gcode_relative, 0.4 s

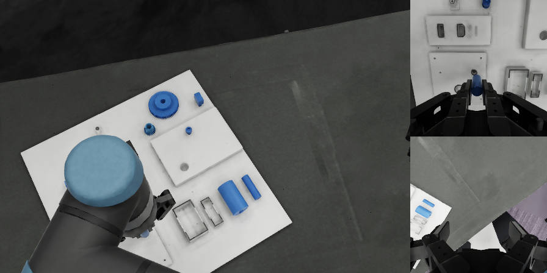R 325 -254 320, 1 -2 -100, -66 -75 0, 85. L 404 132 83, 0 0 -100, 28 -96 0, 15. Camera 239 64 777, 39 -10 -91, -24 -97 0

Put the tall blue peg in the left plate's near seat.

T2 G91 G1 X-29.6 Y19.0 Z-9.9 A0.0 B0.0 C0.0 S0.3
